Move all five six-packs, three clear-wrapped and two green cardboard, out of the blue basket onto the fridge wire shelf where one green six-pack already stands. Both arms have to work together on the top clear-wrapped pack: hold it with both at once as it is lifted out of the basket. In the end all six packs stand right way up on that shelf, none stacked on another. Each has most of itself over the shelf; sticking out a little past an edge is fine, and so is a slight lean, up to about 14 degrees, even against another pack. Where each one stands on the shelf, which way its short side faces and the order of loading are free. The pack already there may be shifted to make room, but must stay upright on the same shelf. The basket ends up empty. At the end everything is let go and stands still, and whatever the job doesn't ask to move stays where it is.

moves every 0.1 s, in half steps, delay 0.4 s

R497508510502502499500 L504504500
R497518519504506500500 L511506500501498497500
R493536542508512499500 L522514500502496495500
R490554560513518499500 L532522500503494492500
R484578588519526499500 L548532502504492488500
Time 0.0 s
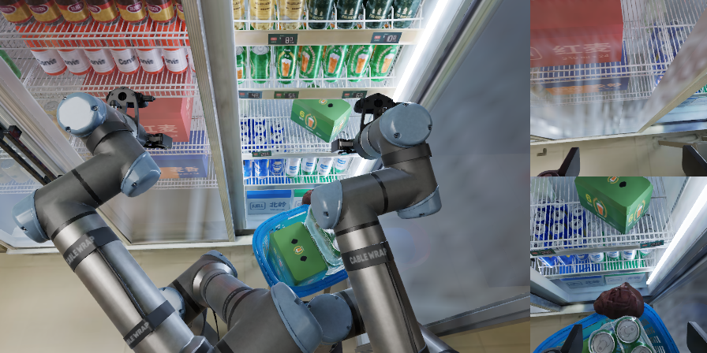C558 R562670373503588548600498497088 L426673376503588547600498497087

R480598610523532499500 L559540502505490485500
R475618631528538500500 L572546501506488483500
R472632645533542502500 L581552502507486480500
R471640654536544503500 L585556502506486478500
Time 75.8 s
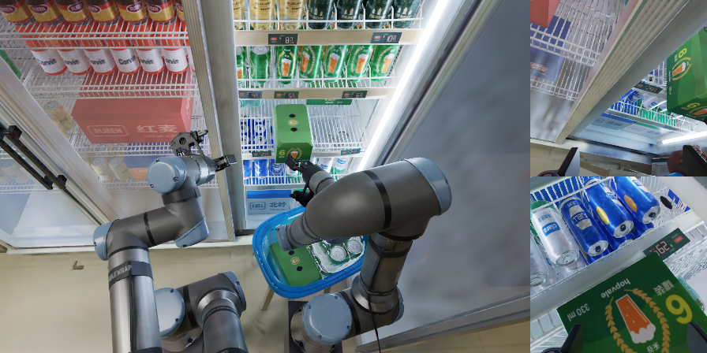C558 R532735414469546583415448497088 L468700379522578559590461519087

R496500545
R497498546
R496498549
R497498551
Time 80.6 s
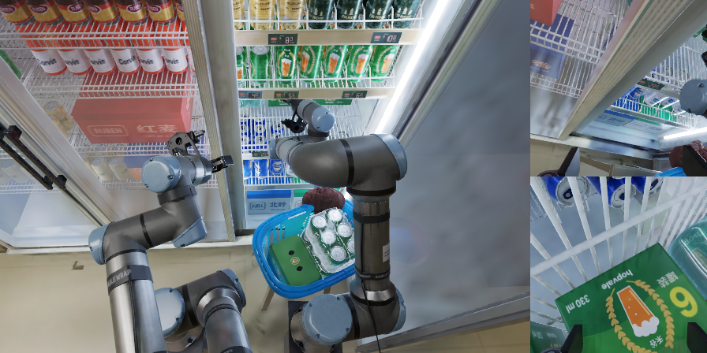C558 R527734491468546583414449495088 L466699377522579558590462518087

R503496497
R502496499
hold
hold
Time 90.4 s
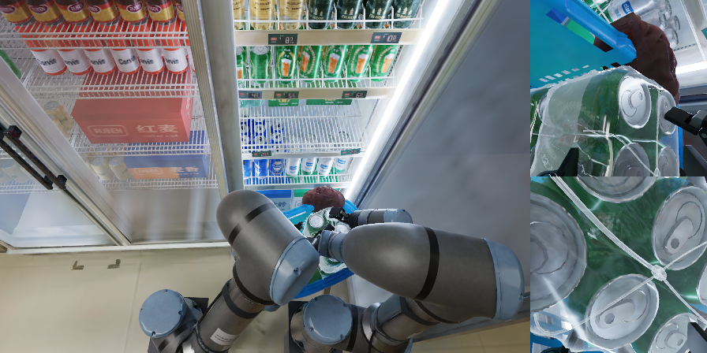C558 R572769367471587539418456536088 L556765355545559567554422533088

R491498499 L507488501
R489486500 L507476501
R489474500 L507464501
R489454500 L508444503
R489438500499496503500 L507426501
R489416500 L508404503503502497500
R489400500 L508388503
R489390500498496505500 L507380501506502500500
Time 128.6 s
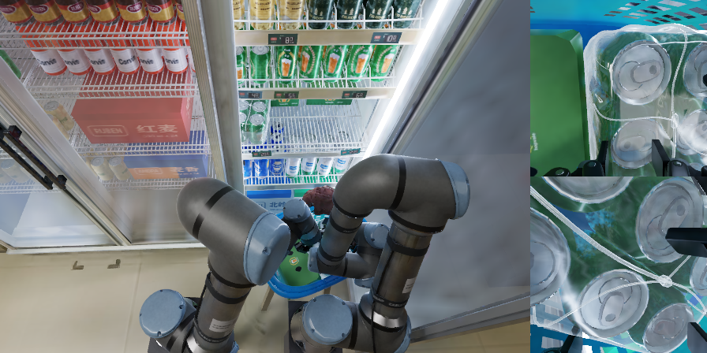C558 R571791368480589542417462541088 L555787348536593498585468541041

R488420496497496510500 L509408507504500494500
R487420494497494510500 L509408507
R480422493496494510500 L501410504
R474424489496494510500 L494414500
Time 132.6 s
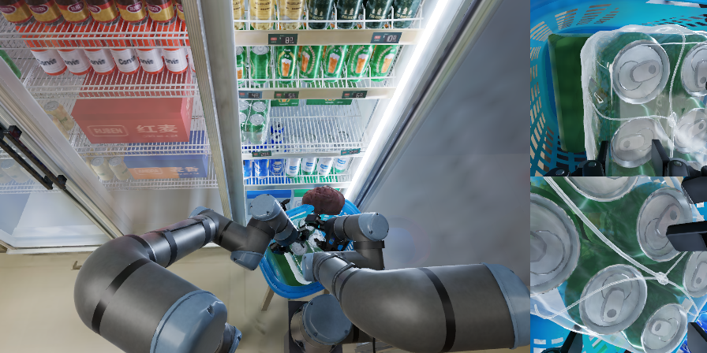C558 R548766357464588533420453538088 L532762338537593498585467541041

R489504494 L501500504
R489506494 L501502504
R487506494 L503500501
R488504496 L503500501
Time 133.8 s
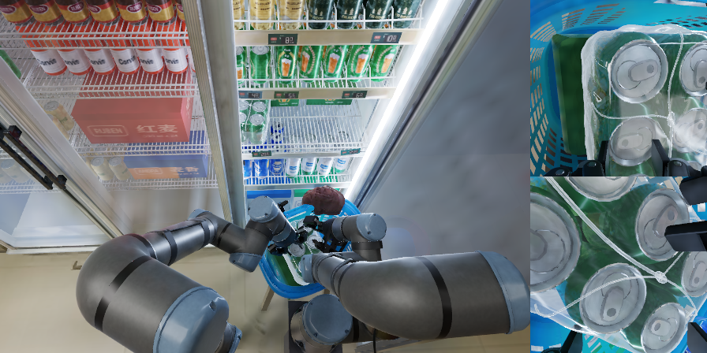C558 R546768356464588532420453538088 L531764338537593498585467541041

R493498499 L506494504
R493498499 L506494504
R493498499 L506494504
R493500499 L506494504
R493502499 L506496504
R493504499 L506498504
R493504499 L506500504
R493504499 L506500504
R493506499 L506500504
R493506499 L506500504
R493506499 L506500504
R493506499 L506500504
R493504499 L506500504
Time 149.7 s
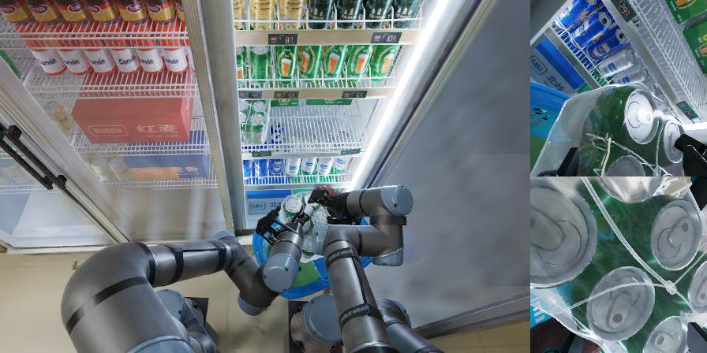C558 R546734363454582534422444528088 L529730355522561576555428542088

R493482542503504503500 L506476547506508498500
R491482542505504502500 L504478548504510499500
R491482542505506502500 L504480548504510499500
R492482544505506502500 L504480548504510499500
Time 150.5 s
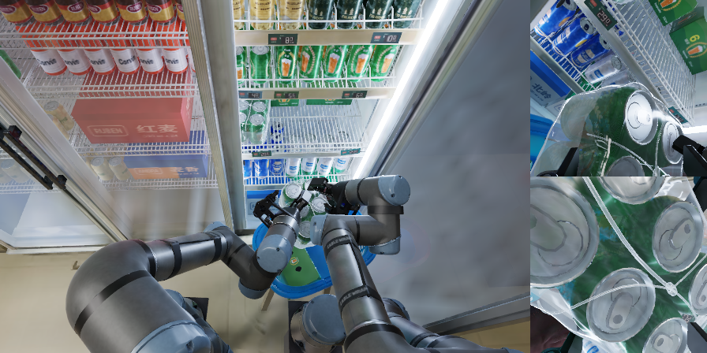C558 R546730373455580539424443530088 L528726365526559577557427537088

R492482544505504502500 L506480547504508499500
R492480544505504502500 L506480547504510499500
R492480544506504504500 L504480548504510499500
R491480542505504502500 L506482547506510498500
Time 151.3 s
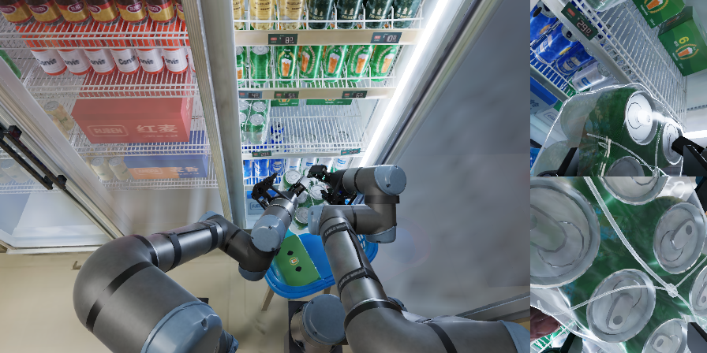C558 R545727383458579545426441533088 L527722377530557576560426532088

R491480542505504502500 L506482547504508499500
R490482541505504502500 L505484543504508499500
R490480541505504502500 L505484543504508499500
R489480543505504502500 L505484543504510499500
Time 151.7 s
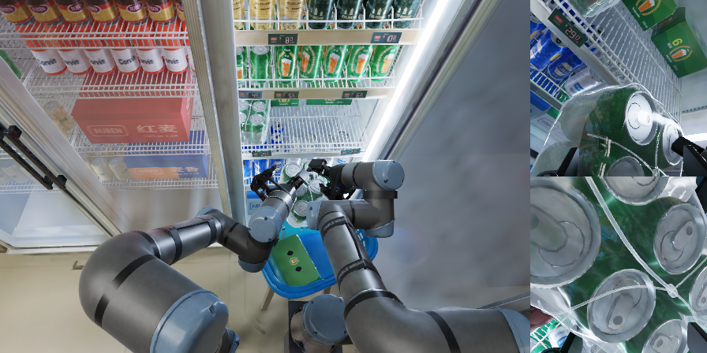C558 R545725388459578547427441534088 L527720383532556576561426529088

R490482539505504502500 L506486541504508499500
R490480541505504502500 L506484541504508499500
R490480541505504502500 L506484543504508500500
R491482536503504503500 L507486538502508499500
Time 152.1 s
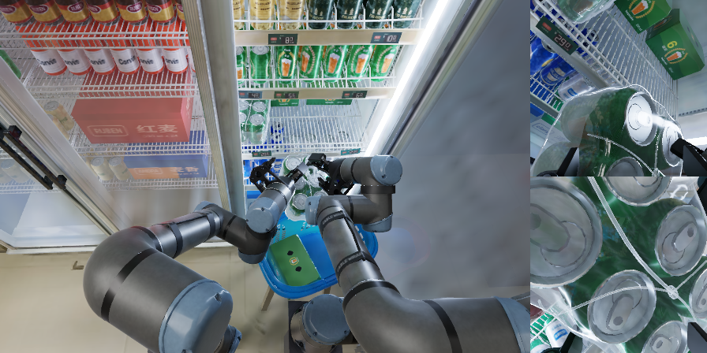C558 R545724393460577549428440535088 L527719388534555576562426526088

R490482539505504502500 L508484540503508501500
R490482539505504502500 L506486541502510499500
R490482534505504502500 L506488536502508499500
R489482537505504502500 L506486536504508499500
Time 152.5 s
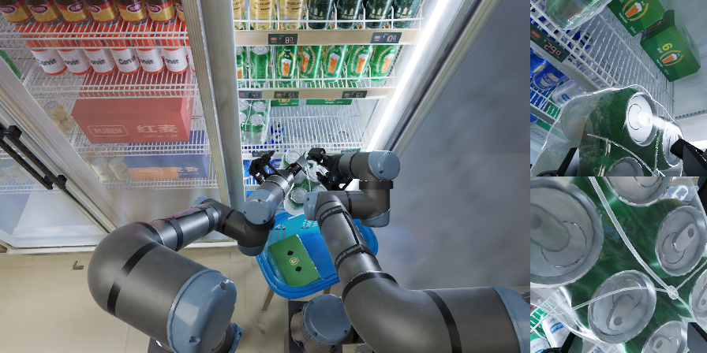C558 R545722397461576552429440536088 L526717393535554576563426524088

R490480539505504502500 L507486538504508499500
R490482534 L506488532504508499500
R489482537 L508488536504508499500
R490480539505502502500 L507488538504508499500
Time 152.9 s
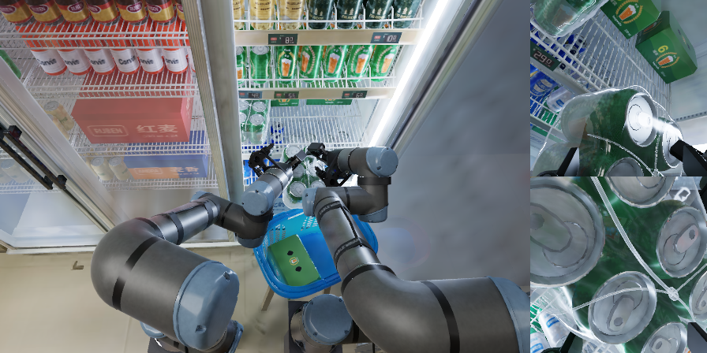C558 R545721401462576554430439537088 L526716398537554576564426522088

R489482532 L506488532502508499500
R490482534505504502500 L507488534502508499500
R489482537505504502500 L506488536502508499500
R490484530 L508490529502506499500
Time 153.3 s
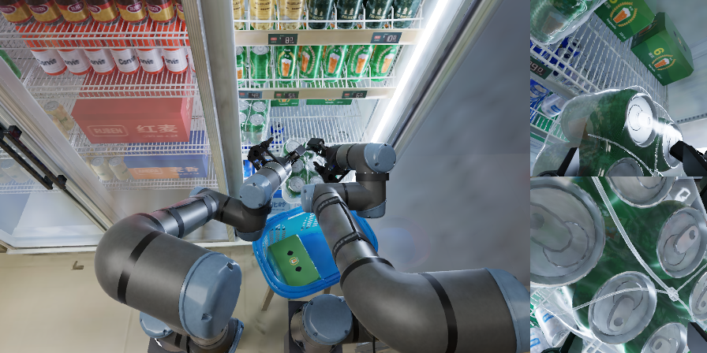C558 R545720405463575555431438538088 L526715402539553575564426519088

R490484534505502502500 L506490532504506499500
R489484537505502502500 L507490534504506500500
R488484539507502501500 L507490538504506500500
R488484544507502501500 L506490543504506500500
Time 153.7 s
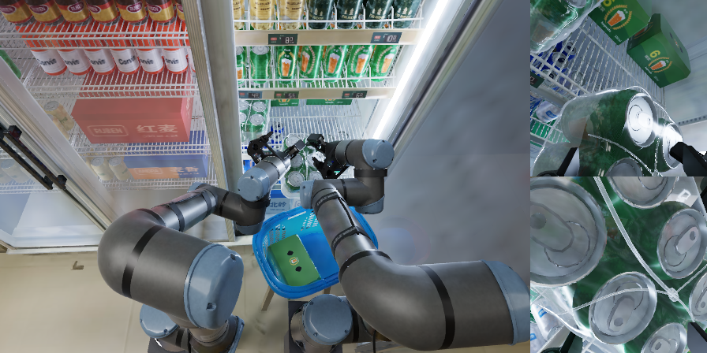C558 R545718409464574557432438538088 L526713406540552575565426517088

R488484546507502501500 L506492543504506500500
R488484546508500503500 L507494545506506500500
R486486546510500503500 L506496543506506500500
R486488546510498503500 L506496543506504500500
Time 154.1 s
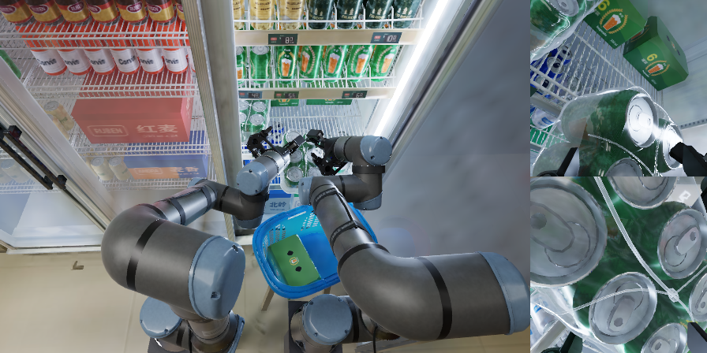C558 R545718413466573559432437538088 L526712411541552575565426516088

R486490545510498503500 L508498540506504500500
R486490545510498503500 L508500540506502500500
R488492544509496501500 L509500537506502500500
R487492542509496501500 L509500537506502500500
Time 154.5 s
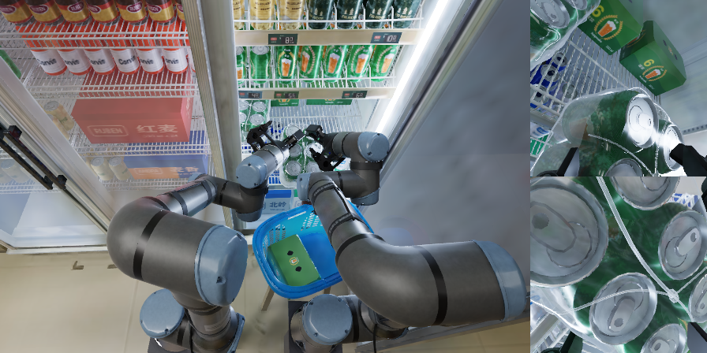C558 R544717418466572561433436538088 L525712416541550576566426513088

R487492542509496501500 L509500537506502500500
R487492542510496503500 L509500537506502500500
R486492545512496502500 L508500540506502500500
R486492546512496502500 L506502543506502500500
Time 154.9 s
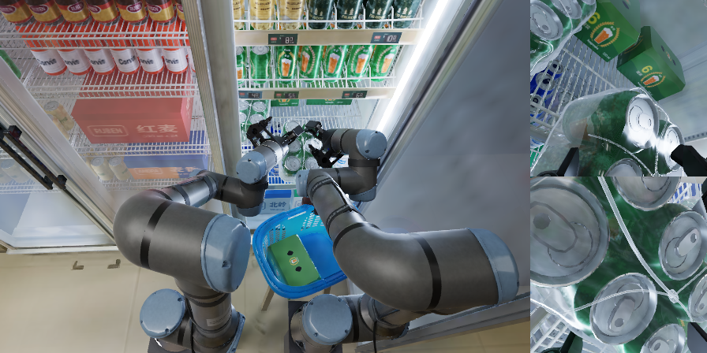C558 R544717423466570563433435536088 L525712421541549577566426512088

R486492546512496502500 L506502543506502500500
R487492548512496502500 L507502545508502499500
R485492549512496502500 L507502545508502499500
R486492551512496502500 L508502546509502501500
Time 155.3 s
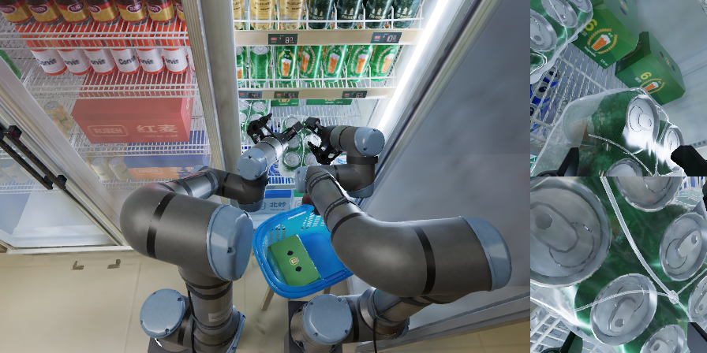C558 R544717428466568565432434533088 L525712426541547578566426510088

R486492546512496502500 L508502542508502499500
R485492547512496502500 L508502542507502501500
R485492547512496502500 L508502542506502500500
R484494545510496503500 L508502542506502500500
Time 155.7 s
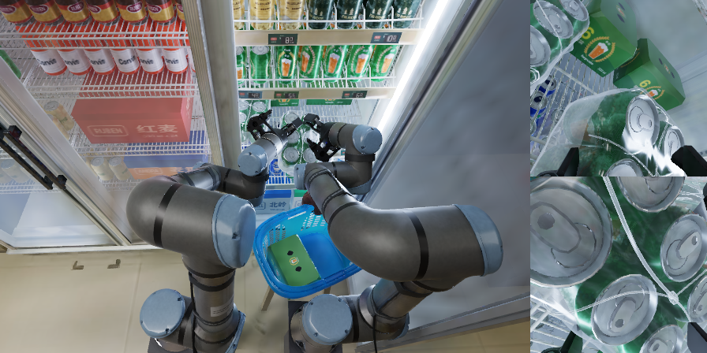C558 R544717432466566567432433531088 L525712431540545580567426509088

R486494545510496503500 L508502540506502500500
R486492536509496501500 L508502531506502500500
R486494534507496501500 L509502527506502500500
R486494529507496501500 L508504525506502500500
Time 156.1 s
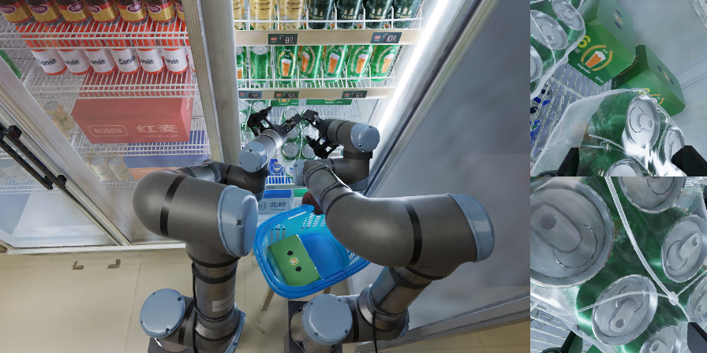C558 R543717439466563570432432528088 L525713437539543581567426507088

R486496529507496501500 L508504525506502500500
R487496527507496501500 L509506522
R487496527507496501500 L509506522
R488496524507496501500 L508504520
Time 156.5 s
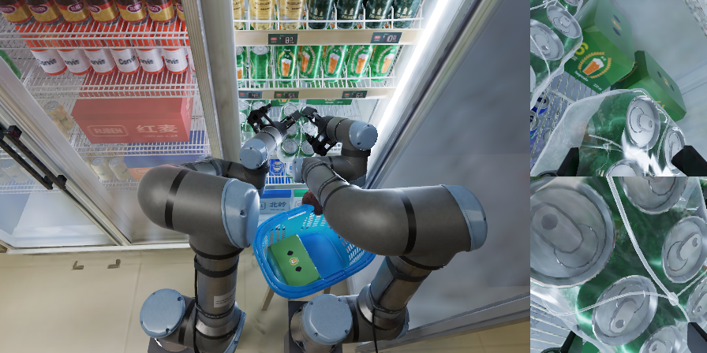C558 R543718443466561572432431526088 L524713442539541582567426505088

R487496522505496502500 L509504518504504499500
R487496520505496502500 L509504516
R488498518505496502500 L509506511
R489498515 L510506509
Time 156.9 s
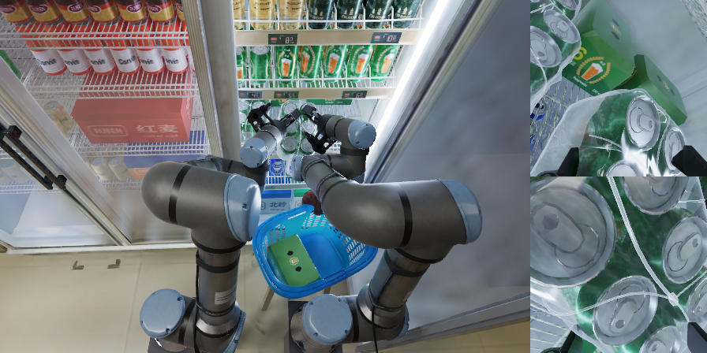C558 R543718446466559573432431524088 L524714445539540583567426504088

R488500513 L509508507
R489502511 L511510506
R490502508 L511508506
R490502508 L512508504
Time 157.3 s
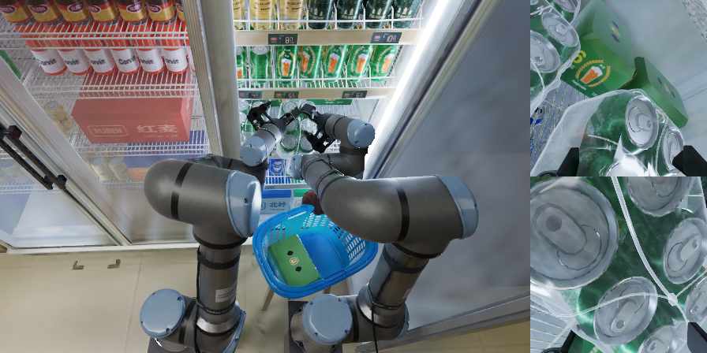C558 R543719448465558574432431523088 L524714447539539584567426503088

R490502506 L512508504
R490502508 L512510504
R490500508 L512508504502502499500
R490502508 L512508504
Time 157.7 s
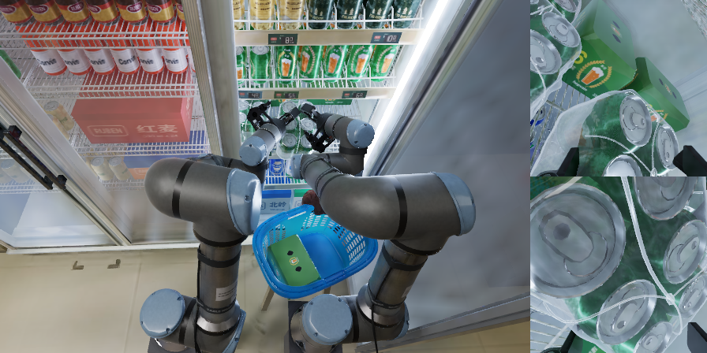C558 R543719449465558574432430522088 L524715448539539584567426503088

R490502506 L512508504
R490502506 L514508503
R490504506 L513508501
R490504506 L513508501
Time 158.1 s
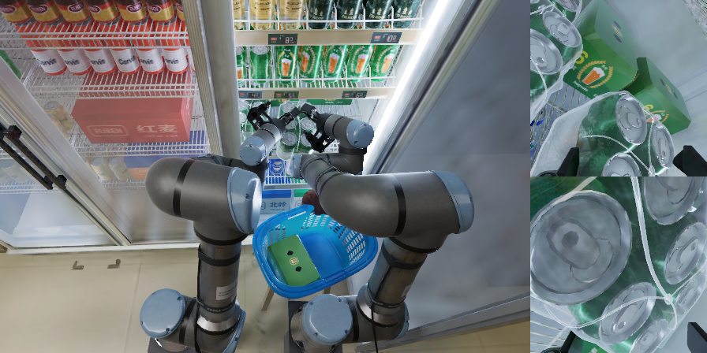C558 R543720450465557574432430522088 L524716449539539584567426503088

R490504506 L513508501
R489504504 L514506498
R489502504 L514504497
R487502505 L512502497
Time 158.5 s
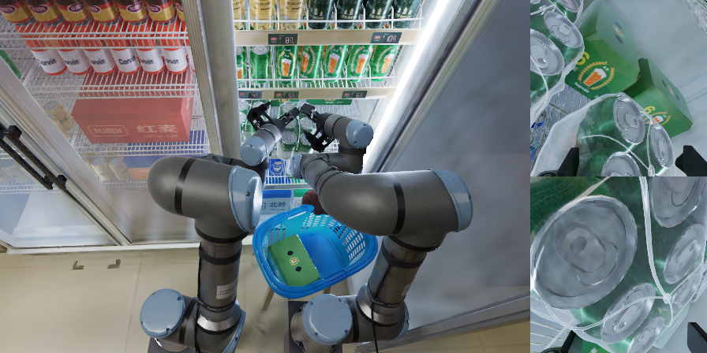C558 R542720451465557574432430522088 L524716450538538584567426503088

R486502503 L512502497
R486500503 L512502497
R487500501 L512500497
R487500501 L511500496
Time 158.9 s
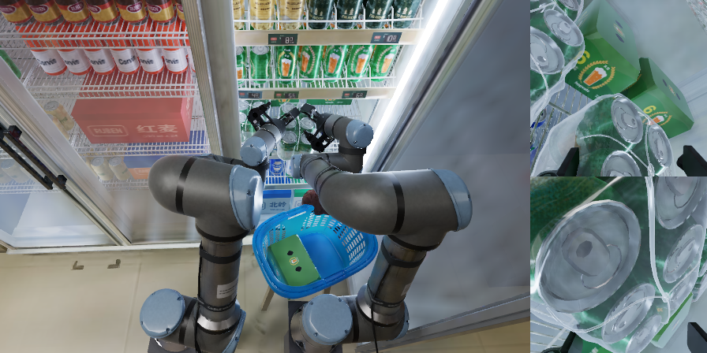C558 R543721451465557574432430522088 L524717450538538584567426503088

R487500501 L511500496
R487500501 L511500496
R487500501 L511500496
R487500501 L511500496
R487500501 L511500496
R495498498 L504508494
R502498495 L496514491
R510494481 L493512477
R515488468 L492510464
R517482439 L492500438
R519478415 L493490414
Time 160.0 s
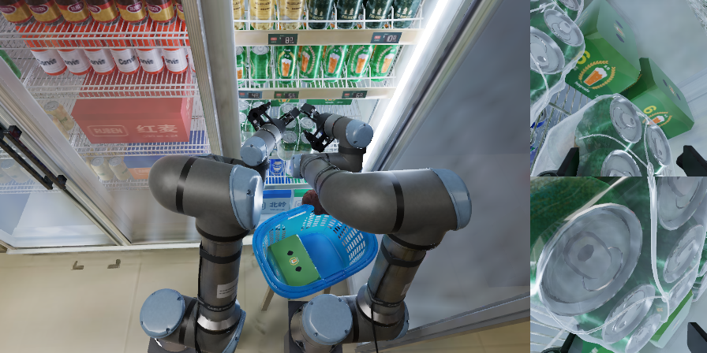C558 R543721451465557574432430522088 L524717450538538584567426503088

R516478384500496496500 L490482379501498502500
R514478358503494492500 L487476350500498504500
R511490362511480480500 L459470333495498509500
R511504373520468468500 L432466325488498513500
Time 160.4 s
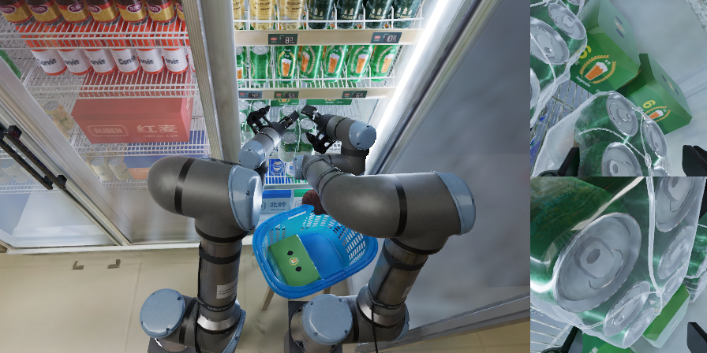C558 R544720448464557574432430521088 L523718446540538584567426502087

R511520405528452458500 L403466334482500520500
R512532433536442449500 L382468347477500524500
R511542457540436443500 L370470360474500526500
R513548473543434442500 L363474370472502526500
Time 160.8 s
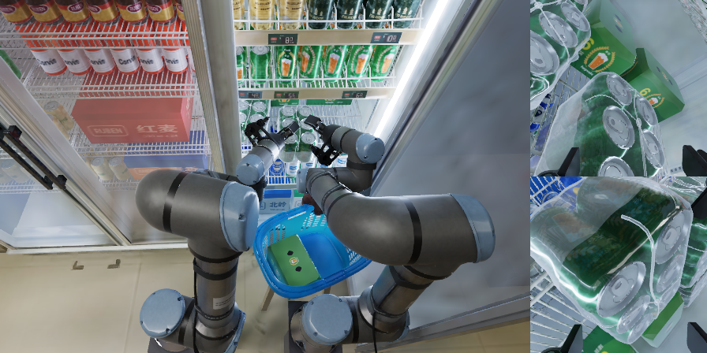C558 R545717433463557574429432517088 L522715430539539584568427502087

R512552482547432440500 L362474377472502526500
R513554488549432439500 L361476381470504527500
R511556491551432440500 L360476384470506527500
R512556493554432442500 L360474384470506527500
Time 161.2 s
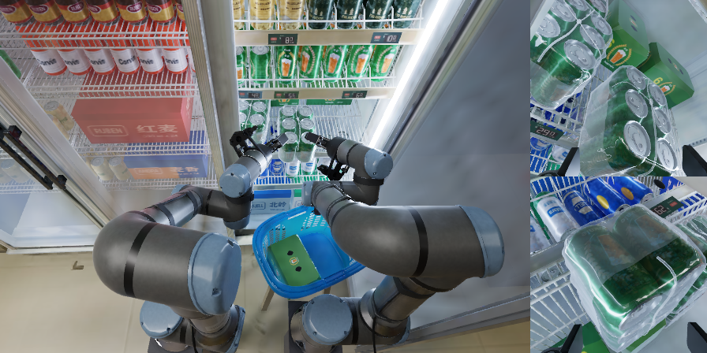C558 R547720424458555572416447492088 L509709411535549580574434508087

R513556495554434442500 L360474384470508527500
R512554497557434443500 L360474384470508527500
R507548501553440449500 L373474394471510525500
R501544508550446454500 L386474404474510521500
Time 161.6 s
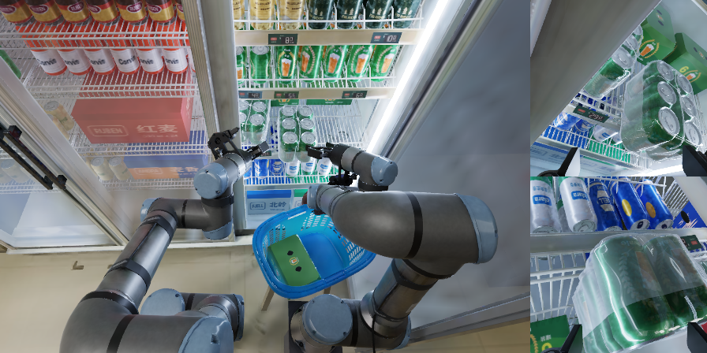C558 R548725422452552570412470463088 L494706399530560574581443514087

R485532521537462468500 L420482429482508514500
R470522534524474480500 L449488454489504509500
R464512538514486488500 L472494474493502505500
R462506539506492493500 L487498488
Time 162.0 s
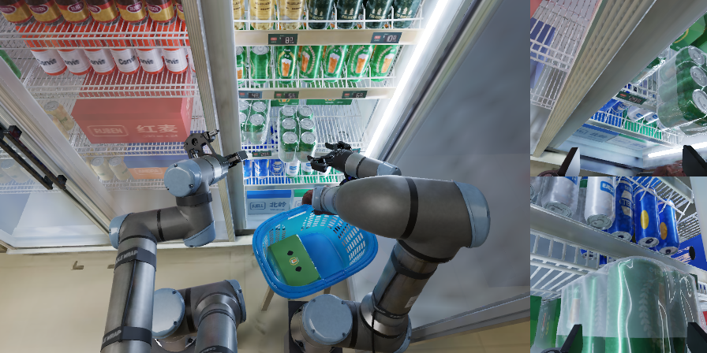C558 R549733421444549567425505434088 L475702384523573564588456518087

R465504536 L494500496
R469502534 L496500500
R473502535
R478502537
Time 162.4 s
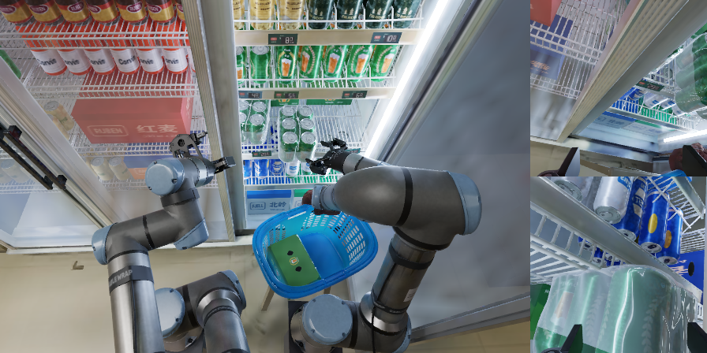C558 R546736424440547565436521426088 L467700377521578559590461519087

R483500544
R484500552500496500500
R485498558
R487498564
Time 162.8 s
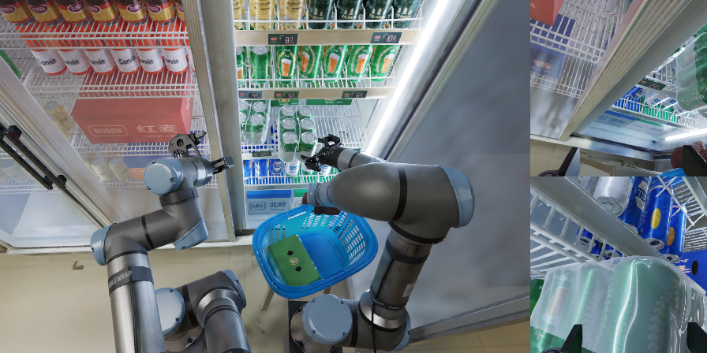C558 R542736428440547565437522426088 L466700377521579558591462519087

R486498566500494500500
R484498567
R484498567500494500500
R484498567500494500500
